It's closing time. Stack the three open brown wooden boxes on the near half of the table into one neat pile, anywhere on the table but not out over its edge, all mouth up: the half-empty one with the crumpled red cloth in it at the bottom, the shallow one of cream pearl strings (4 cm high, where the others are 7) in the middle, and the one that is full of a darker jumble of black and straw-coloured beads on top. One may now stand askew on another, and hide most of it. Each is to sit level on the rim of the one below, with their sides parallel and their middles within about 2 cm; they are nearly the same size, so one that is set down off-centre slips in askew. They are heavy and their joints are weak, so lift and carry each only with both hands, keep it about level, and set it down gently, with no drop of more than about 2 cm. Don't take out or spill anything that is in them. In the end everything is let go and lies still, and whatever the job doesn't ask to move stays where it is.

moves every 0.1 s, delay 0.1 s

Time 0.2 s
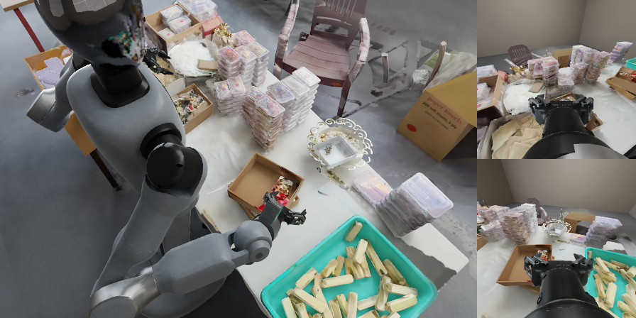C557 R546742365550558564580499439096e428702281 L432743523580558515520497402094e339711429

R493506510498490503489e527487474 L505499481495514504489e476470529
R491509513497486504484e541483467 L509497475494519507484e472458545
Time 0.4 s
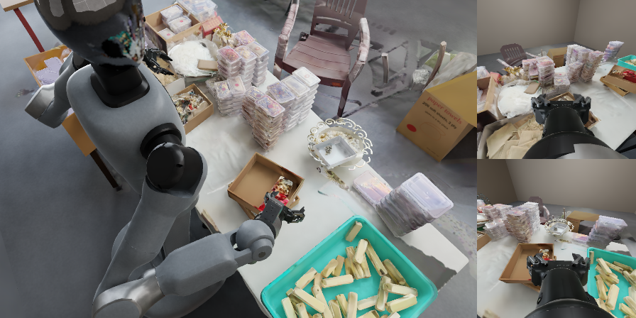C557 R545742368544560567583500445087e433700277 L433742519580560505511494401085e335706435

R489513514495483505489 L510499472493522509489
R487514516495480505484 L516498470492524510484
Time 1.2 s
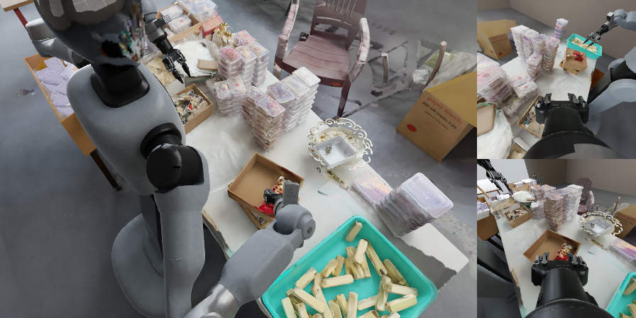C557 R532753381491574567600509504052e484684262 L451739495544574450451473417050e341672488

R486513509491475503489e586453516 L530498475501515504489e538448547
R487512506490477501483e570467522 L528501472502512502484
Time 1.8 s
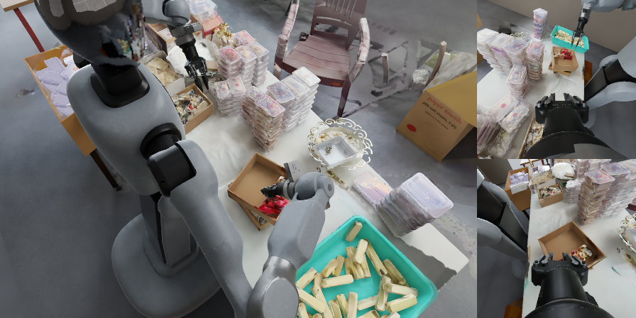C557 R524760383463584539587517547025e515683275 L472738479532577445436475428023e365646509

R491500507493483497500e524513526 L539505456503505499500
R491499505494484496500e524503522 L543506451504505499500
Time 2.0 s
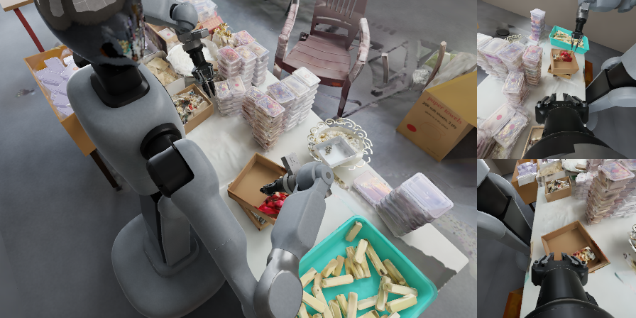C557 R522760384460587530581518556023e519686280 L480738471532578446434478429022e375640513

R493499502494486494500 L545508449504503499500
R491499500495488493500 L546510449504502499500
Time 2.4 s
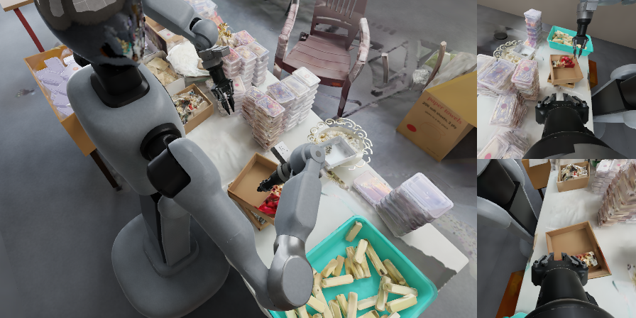C557 R519760383465592516572515568023e525687285 L500742451533580450432483428022e403634516

R488498497498491492500e512482502 L548515452505499498500
R489499494499493491500 L550517455506498498500
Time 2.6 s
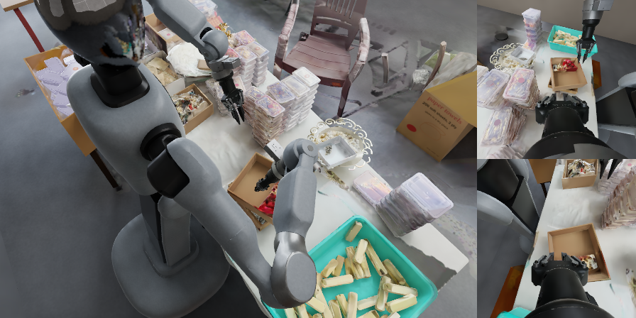C557 R517760383469594513568513572023e527685286 L510745441534582454433487427022e418635515

R488500494501493491500 L551519458506497499500e576505479
R486501493502494491500 L553520460506496498500e575506472
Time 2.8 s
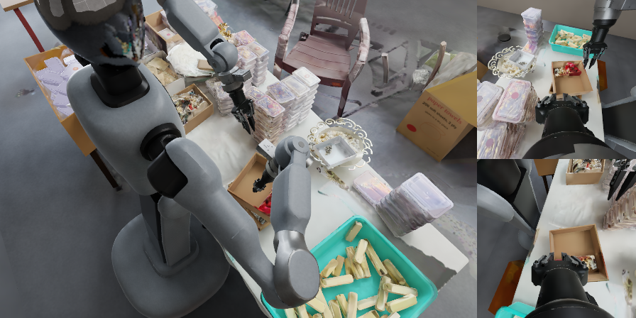C557 R516760382475596512565507575023e527682285 L520749432536583458434490425022e434636511

R485503492502495491500e497483489 L555521463507496497500
R484505491503495492500e496482488 L552524465506496498500
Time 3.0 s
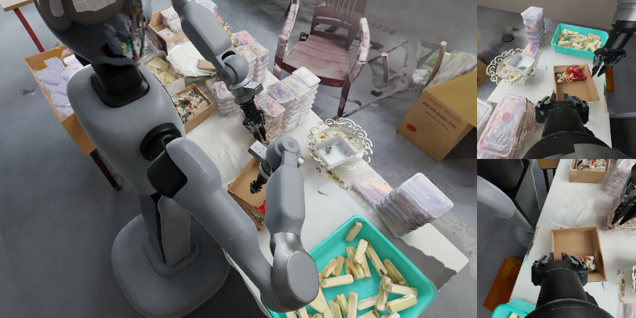C557 R513761381481597513563501577023e526679283 L531753424539585463437496423022e448639505

R485507491503495491500 L552526466506495498500
R486511492502497493500 L542527476505495499500e547515462
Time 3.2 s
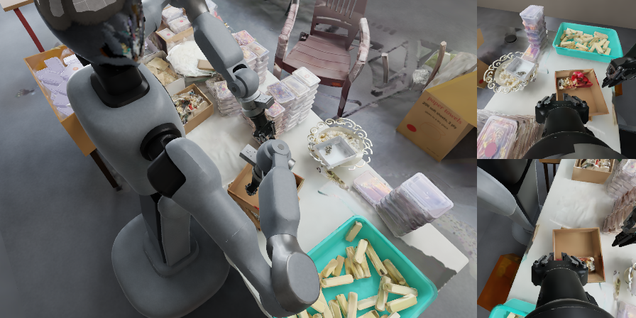C557 R512762380488598516561495579023e525677281 L541759417541586468439500421022e460643497

R486513494502498496500 L532524481504497499500e536511466
R492512495 L521519495503498499500
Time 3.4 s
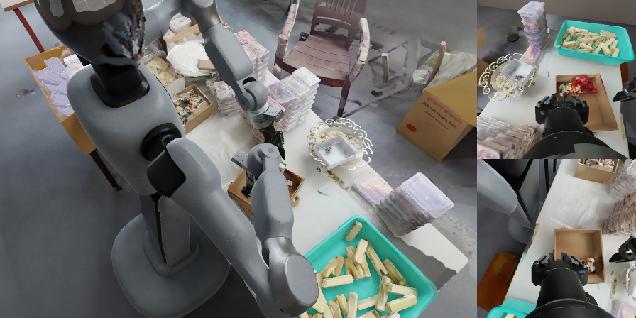C557 R509764379492598517559491580023e524676279 L547763412542586471440502420022e467646491

R495510496 L510514498
R498506498 L504507502
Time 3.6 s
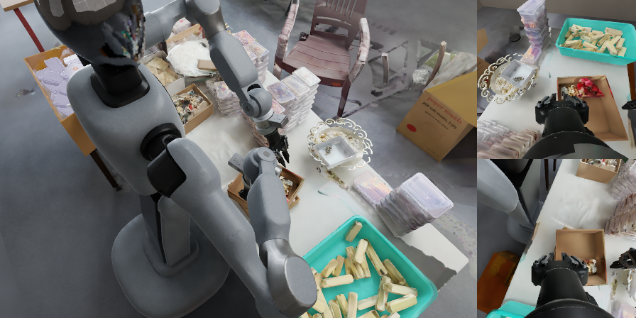C557 R508766378492598517559491580023e524676279 L549766412542586472441503419022e470647488

R500503499 L502502500
hold
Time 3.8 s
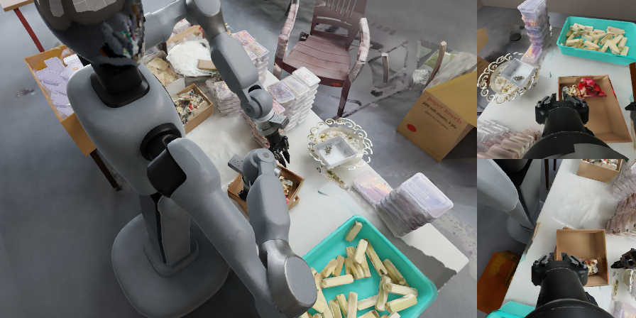C557 R508767378491598517559491580023e523676278 L550767412542586472441503419022e470648488

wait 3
R500504500500499500492 L501504500
R500508500500499500492 L502507500
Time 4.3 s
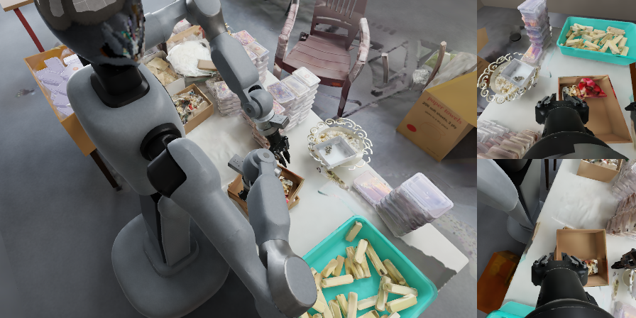C557 R508767378492598517559491580021e523676279 L550767411542586472441503419022e470648488

R500514499500500500495 L503513501
R500518499 L505517501501500499500
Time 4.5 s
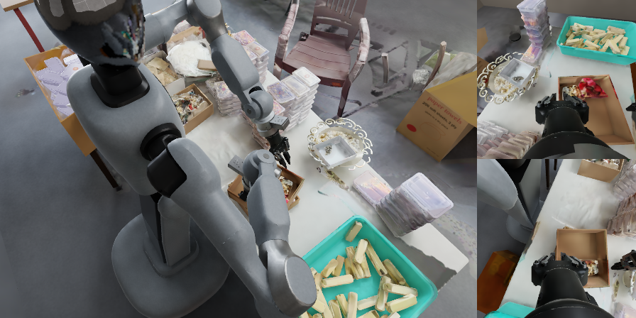C557 R509770378492598517559491580017e523677279 L551769411542586472441503419022e471650487

R499518499 L503519501
R499517499 L502517501
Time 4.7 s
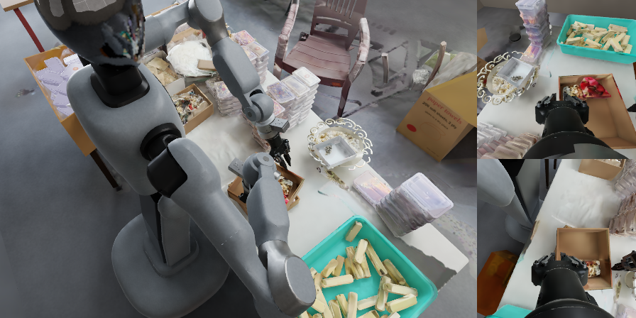C557 R508773378492598517559491580017e523678279 L551773411543586472441504419022e472652486

R500515499 L501515502e504506495
R499514499 L501514502
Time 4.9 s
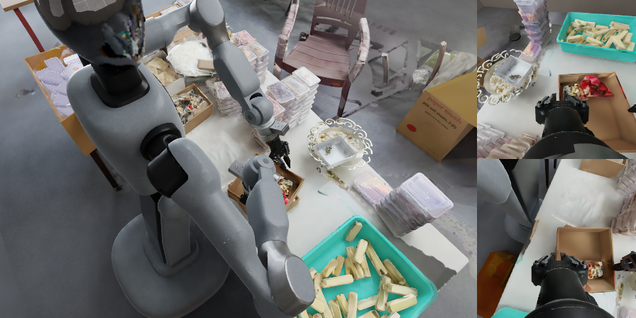C557 R508776378492598517559491580017e523680280 L552776411543586473441504419022e472654485

R500511500e494509499 L500510501
R499508499e494508498 L500507501
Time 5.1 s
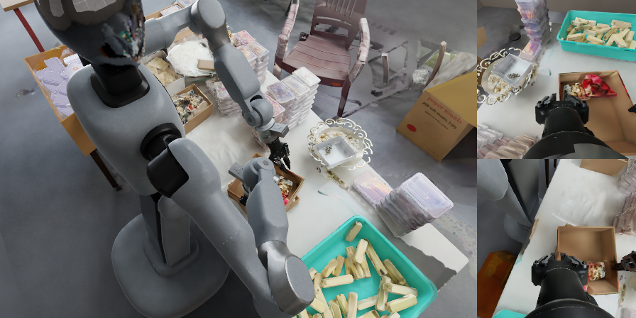C557 R508779378492598517558491581017e522681280 L552779411543586473441504419022e473655485

R499503500500501500484 L500503501500500500478
R500500500500501500484 L500501501500500500478
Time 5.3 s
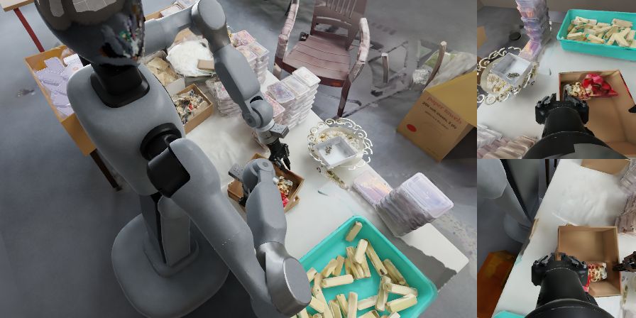C557 R509780378492598517559491580010e522682280 L552779411543586473441504419013e473655484

R500499500500500500491 L500500501500500500487
R499500499 L501500503500500500495
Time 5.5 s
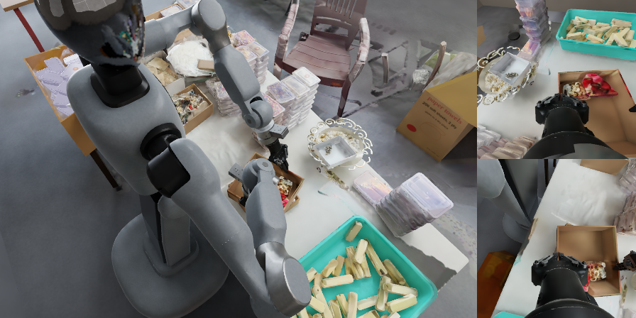C557 R509779378492598518559490580005e522682280 L551779411543586472441503419006e473656484

L501499503500500500495
L501499503501500500495
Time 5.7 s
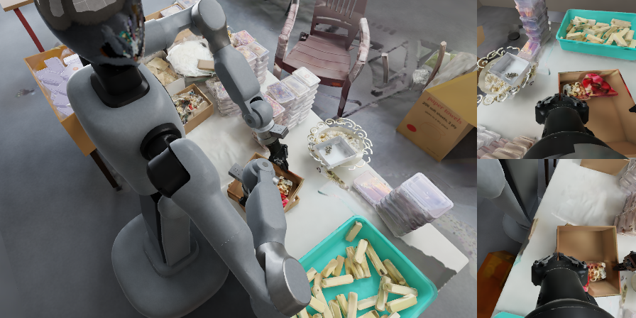C557 R509779378492598518559490580005e522682280 L551779411543586472441503420006e473655484

L501499503
L501500502
L501500502
L501500503
L501500503
L501500502
R500497499 L501497501
R500495500501500500496 L500495499
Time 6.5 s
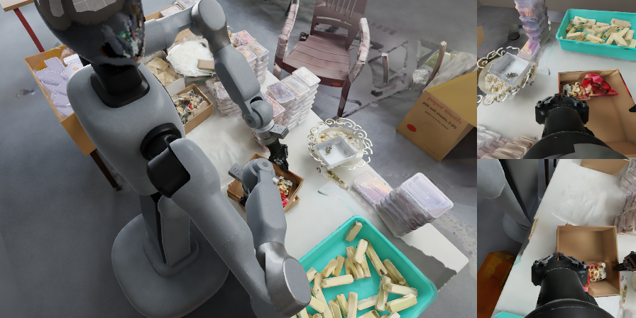C557 R508779378492598518559490580005e522682279 L551779411542586472441503420006e473655484

R499491500501499500496 L498490501501499500495
R498488500501497500496 L496487503501498500495
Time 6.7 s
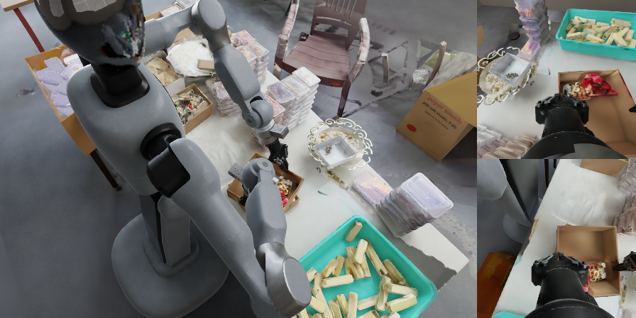C557 R508778378492598518558490581005e522681279 L551778411542587473441504419006e473654485

R495486501502494500496 L489485509501494500495
R493486501502492500496 L483484513501492500495
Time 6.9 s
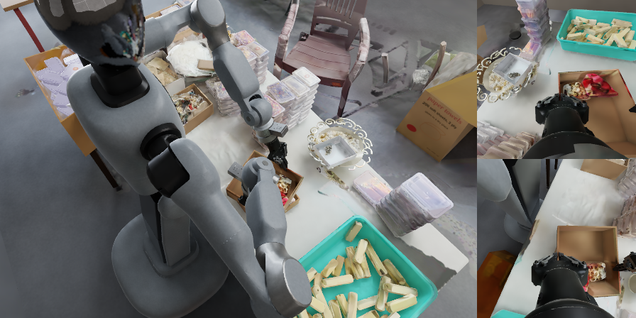C557 R508775378491598519555489583005e522680279 L549775413543587476444505417006e471652486

R489487503501488501496 L473487519501489501495
R488489505500485501496e501509505 L468489524501486500495
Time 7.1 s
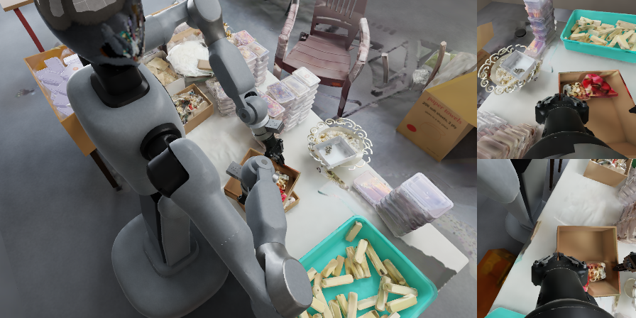C557 R506773379489598519549488587005e522680279 L544772416544587480451505413006e468651490

R486495508500483500496e503517510 L461494528501483500495
R484498510500481500496 L456498530500481500495
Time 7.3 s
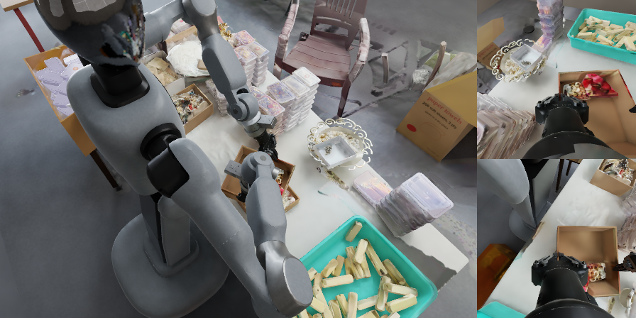C557 R504771381487598518538488592005e523683281 L537771422547587486462506408005e463651495

R485500511500480501496 L453500530500481500495
R486500513500480501496 L452501531500481500495e478495517
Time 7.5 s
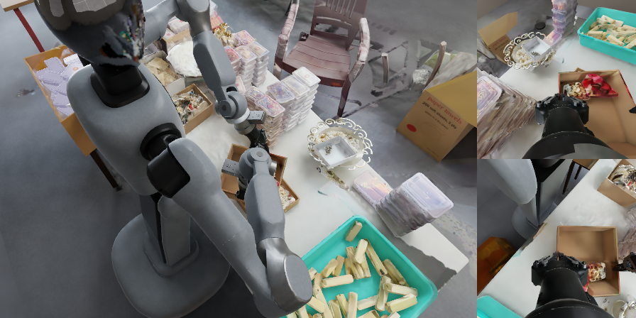C557 R501771383485598516524488596005e524687284 L528771429548587493476506403005e458651500

R489500515500479501496 L453500531500480500495e480493514
R490500518500479500496 L453499532500480500495
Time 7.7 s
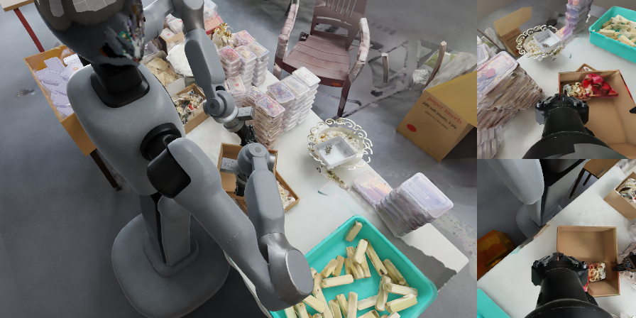C557 R498771386482597513509488599005e526691289 L519771435549587500490505401005e453651503

R492500521500479500496e520513536 L453499531500480500495
R491501522499479501496e523508540 L452501530500479501495e479500512
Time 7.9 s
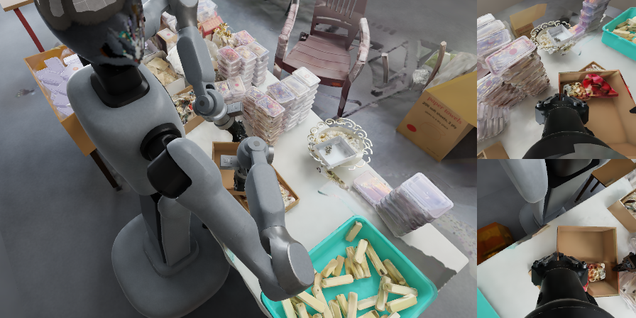C557 R497771390481597511495488599005e529694296 L509770442549587507505505400005e449651506

R494501524499478500496 L453501529500479500495e483498509
R496501527500478500496 L454500529500479500495
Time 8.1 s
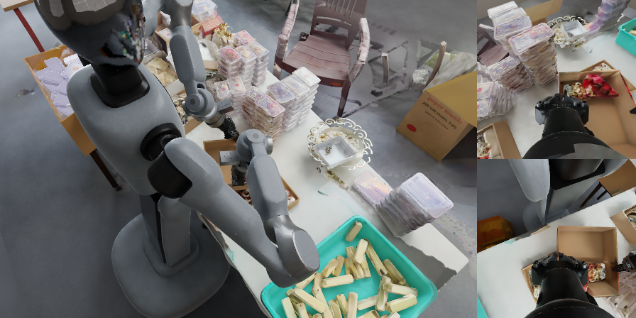C557 R496771395479598507479488597005e533696304 L500771448547587515520505402005e444651508

R496502530500479500496e520503550 L454502529500479500495
R497504531499479500496e522497554 L455504527499479500495
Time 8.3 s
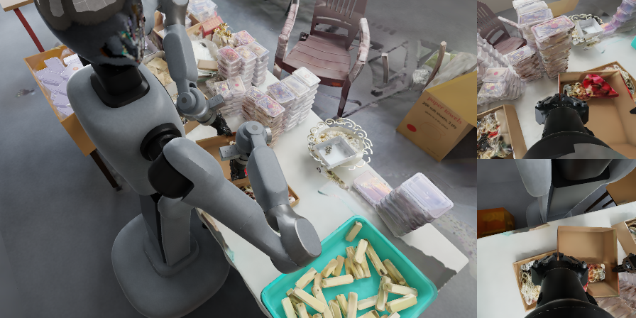C557 R494771401478597505465488593005e537698314 L491771455544587522535505406005e440653511

R497508534499480499496 L457507528499480501495e485501506
R495511536499483499496 L460510528500482501495e486499505
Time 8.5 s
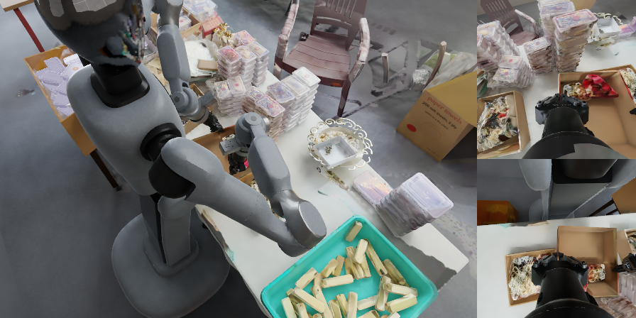C557 R494773408478597501452488587005e540698324 L482772460541587527548505413005e436654512

R493514535499487500496e509498551 L467513528501487500495
R492516533500489500496e509492548 L471516526500490500495
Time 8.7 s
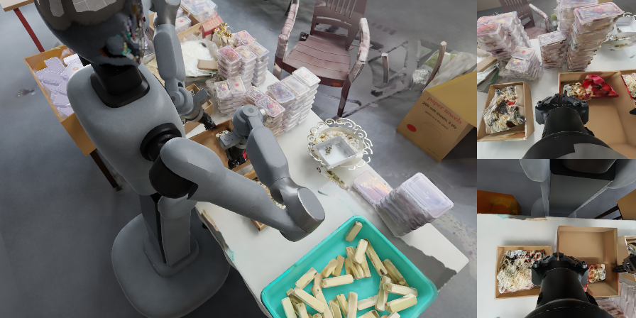C557 R492775415478597498443488582005e541698334 L476775466537587532557506418005e432654514

R494516527500493499496 L479516522499493500495
R494514522500496499496 L484514519500496500495
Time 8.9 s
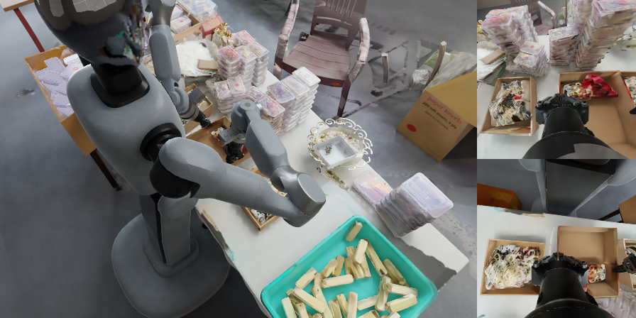C557 R490778421478598497439488578005e542698342 L471778471536587533561505421005e428655515

R495511516e505490524 L491510514
R496508510e508483520 L494508509
